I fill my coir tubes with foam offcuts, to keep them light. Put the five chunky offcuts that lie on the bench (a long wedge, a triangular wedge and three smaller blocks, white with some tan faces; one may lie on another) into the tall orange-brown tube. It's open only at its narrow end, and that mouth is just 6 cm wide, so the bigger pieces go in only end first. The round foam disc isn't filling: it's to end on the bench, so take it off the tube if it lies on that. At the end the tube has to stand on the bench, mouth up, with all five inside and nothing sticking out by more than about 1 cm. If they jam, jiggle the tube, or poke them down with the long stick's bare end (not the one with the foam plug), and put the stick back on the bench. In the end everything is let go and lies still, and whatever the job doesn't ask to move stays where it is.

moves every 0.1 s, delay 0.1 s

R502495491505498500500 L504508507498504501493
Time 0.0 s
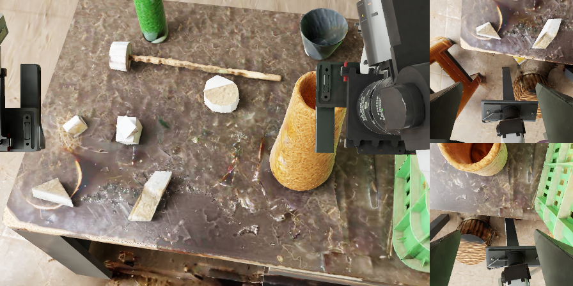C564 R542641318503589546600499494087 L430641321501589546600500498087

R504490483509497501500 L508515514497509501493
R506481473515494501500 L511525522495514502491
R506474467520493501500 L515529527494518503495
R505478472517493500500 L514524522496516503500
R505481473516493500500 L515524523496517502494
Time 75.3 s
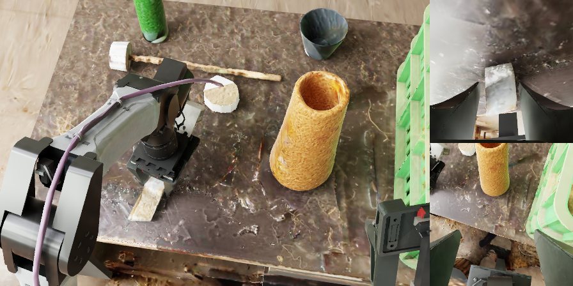C564 R548625289488551585599500514087 L469713332500600500590500457038

L500502498500500500469
L500502498500500499470
L500502498500500499471
L500502498500500499471
L501493498
L501484498
L506470500505501496490
L512457504511502492490
L520444510518503487490
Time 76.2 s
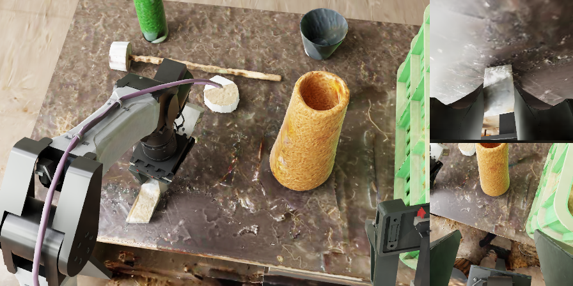C564 R548625289488551585599500514087 L468712331500600500590500457030

L525439508521504484490
L527443506521505483490
L528447502520506483490
L529449499519507484490
L529448499520507483490
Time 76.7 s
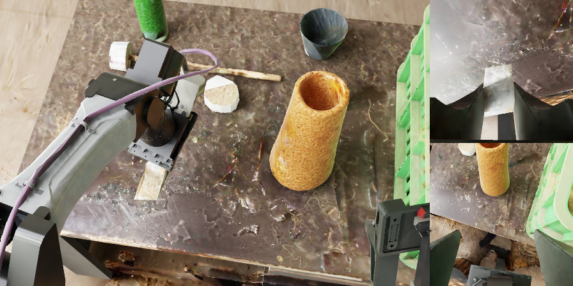C564 R548625289488551585599500514087 L475693336517595526589497454030

L529447499520507483490
L528446497519507483490
L528446496519507483490
L529447496519507483490
L528447495519507483490
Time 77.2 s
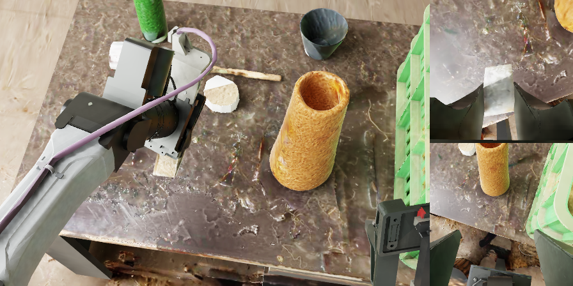C564 R548625289488551585599500514087 L483675339536579550584495447030

L527447493518507483490
L526447492518507483490
L526446492518507483490
L526446491517507483490
L526447490517508483490
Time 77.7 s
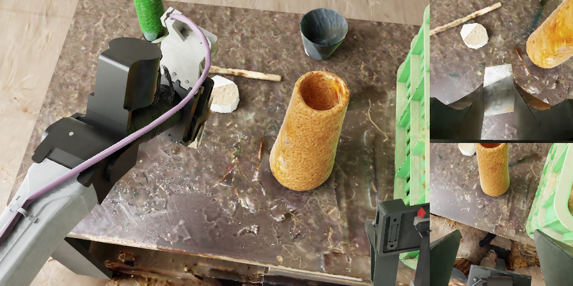C564 R548625289488551585599500514087 L492657342553553566580496440030

L525447489517508483490
L524447488517508484490
L524447488517508484490
L523447487517508484490
L520454486514508486490
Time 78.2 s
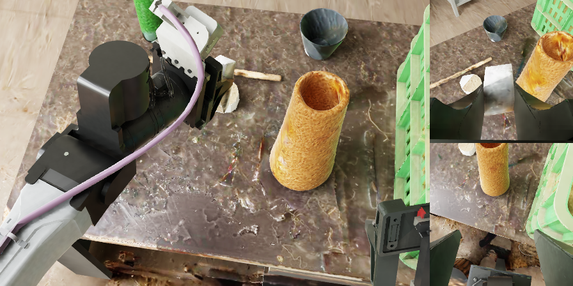C564 R548625289488551585599500514087 L501638344565521573575499434030

L517459486512507488490
L512472486507506491490
L508482486503505494490
L506488486501504496490
L505487486502504497490
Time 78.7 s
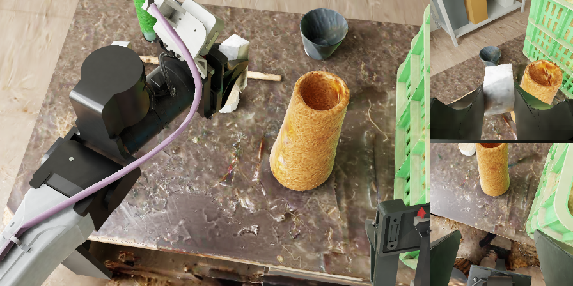C564 R548625289488551585599500514087 L505629344569506572572501431030

L505486486502504497490
L504486487502504497490
L503487489502503497490
L502491493501502498490
L502496497
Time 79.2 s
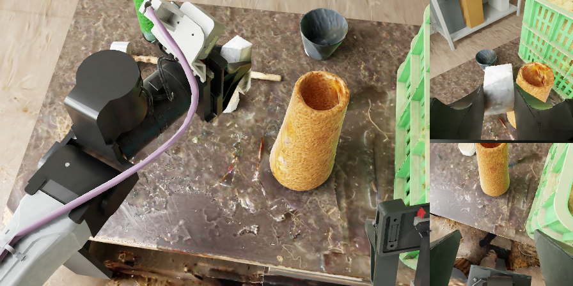C564 R548625289488551585599500514087 L506626342571504570570500429030

hold
hold
hold
L515499501
L530499502
L540498506500500500490
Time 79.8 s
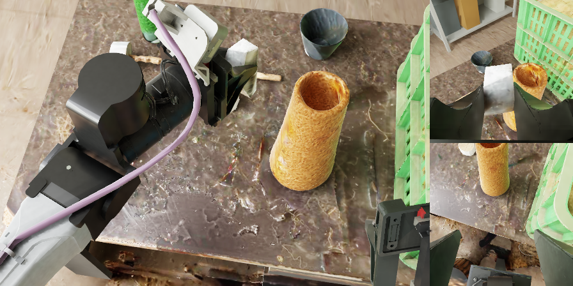C564 R548625289488551585599500514087 L509626339573504568568500427030

L540496513
L530492514501496499490
L530492513501495498490
L533493514501495498490
L530495513501495499490
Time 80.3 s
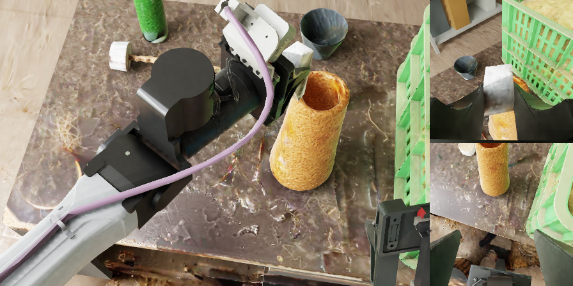C564 R548625289488551585599500514087 L526627340575505566566499425030

L525499513501495499490
L521498513502495499490
L517498511502496499490
L513501510501496499490
L507502510501496499490
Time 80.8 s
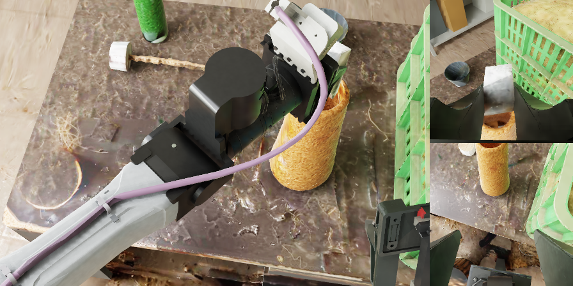C564 R548625289488551585599500514087 L536629341575505566566499425030

L504502509501496499490
L501505508501497499490
L501510508
L501520507499497501490
L500529506498497503490
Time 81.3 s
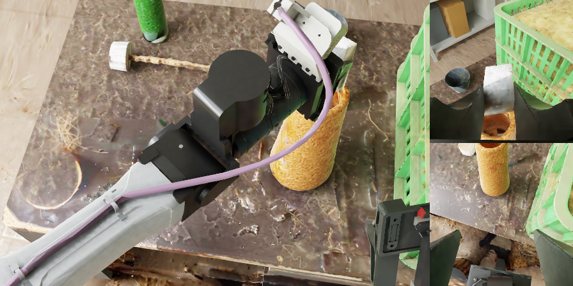C564 R548625289488551585599500514087 L537628342574500567567499426030

L500535506497497503490
L501537506498498503490
L501531506498498503490
L501531507497498504490
L502529507498498503490
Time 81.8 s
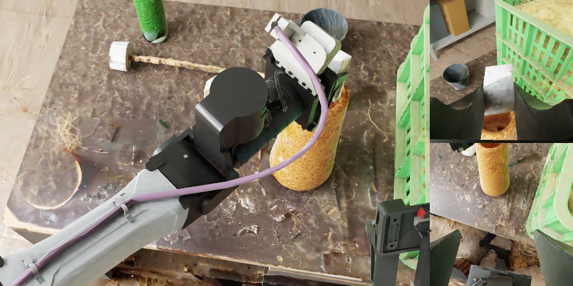C564 R548625289488551585599500514087 L537635342574500567567499426030

L502528507498498503490
L501528507498498504490
L500527507498498504490
L500525507498498503490
L500525507498498503490
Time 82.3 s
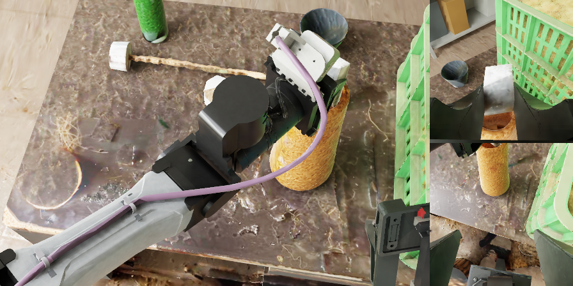C564 R548625289488551585599500514087 L538639343574500567567499426030

L500526508498498503490
L499524508498498503490
L499522507498498504490
L498519507498497504490
L498517507498498503490
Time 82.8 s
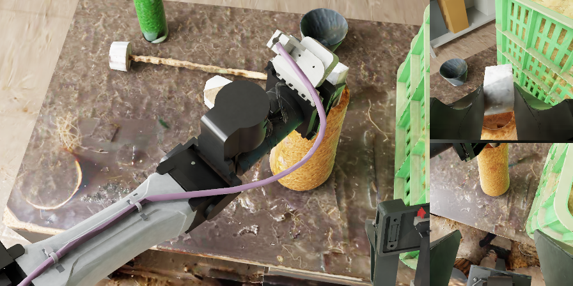C564 R548625289488551585599500514087 L538642343574500567567499426030

L498517507498498503490
L498516507498498503490
L499514506499498503490
L498509504
L498503502
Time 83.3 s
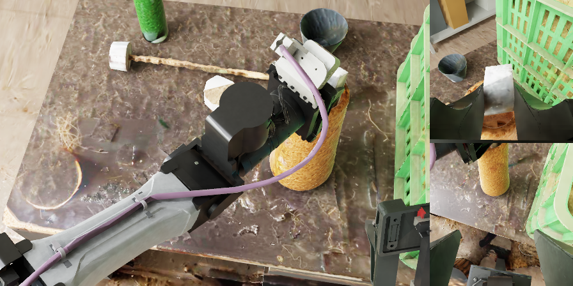C564 R548625289488551585599500514087 L539646344574503568568499426030

L499500502
L499498501
hold
hold
L500499500500500500522
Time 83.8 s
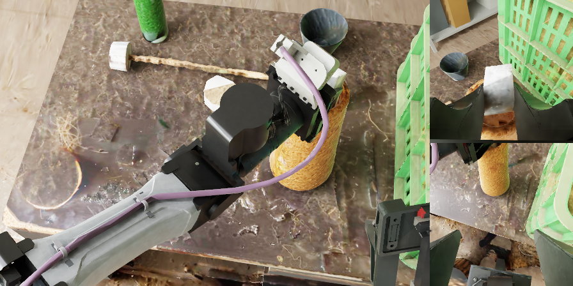C564 R548625289488551585599500514087 L538646344573504568568500427030

L500499500500500500522
L500499500500500500519
hold
hold
hold
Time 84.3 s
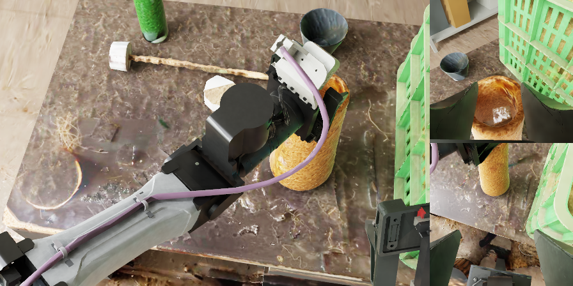C564 R548625289488551585599500514087 L538646344573504568568500427050

hold
L496492496
L492484492
L480472482500500499516
L469456471502500497516
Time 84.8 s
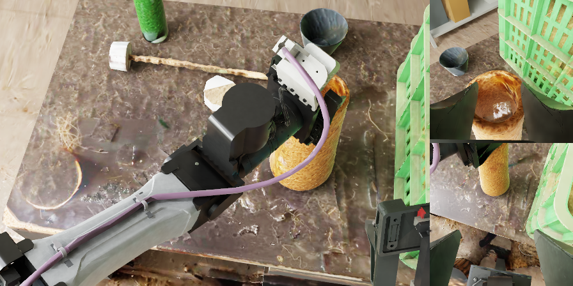C564 R548625289488551585599500514087 L537648343573508568569500427054

L462445464504500495529
L460444462504500496521
L465455467502500497512
L470465473
L482479484
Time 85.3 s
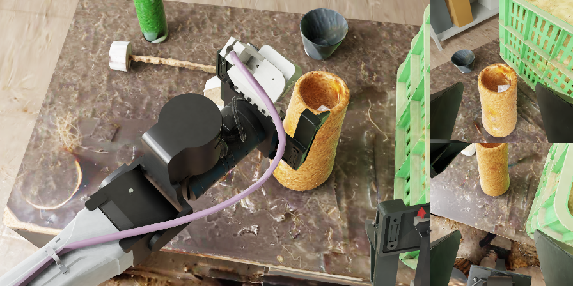C564 R548625289488551585599500514087 L523630330573505569569500427086

L491487491
L496492495
L497494496
L497493497
L497493497
L497492497
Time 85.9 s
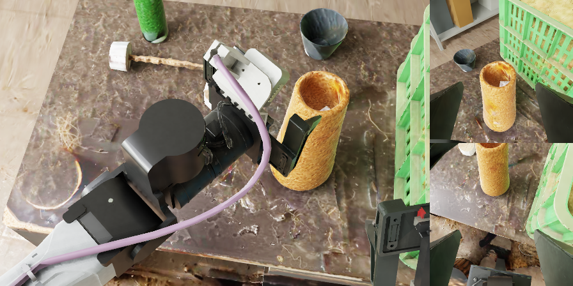C564 R548625289488551585599500514087 L521628328573505569569500427086

L497492497
L498494498
L500497499
hold
hold
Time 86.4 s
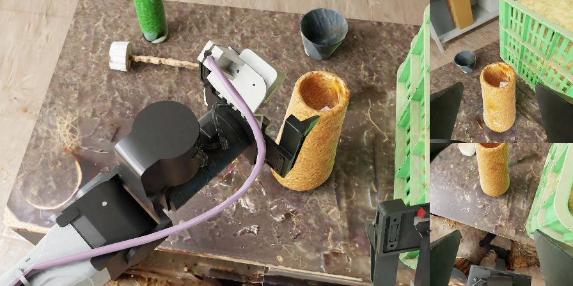C564 R548625289488551585599500514087 L520626327573503569569500427086

hold
hold
hold
hold
hold
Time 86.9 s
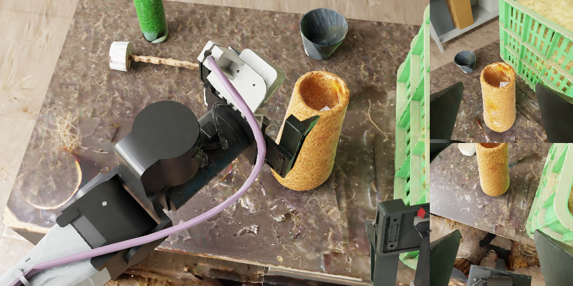C564 R548625289488551585599500514087 L520626327573503569569500427086

hold
hold
hold
hold
hold
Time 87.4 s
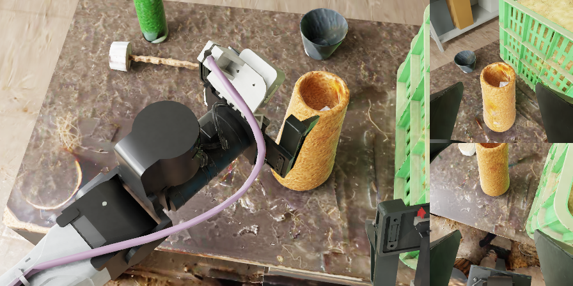C564 R548625289488551585599500514087 L520626327573503569569500427086

done
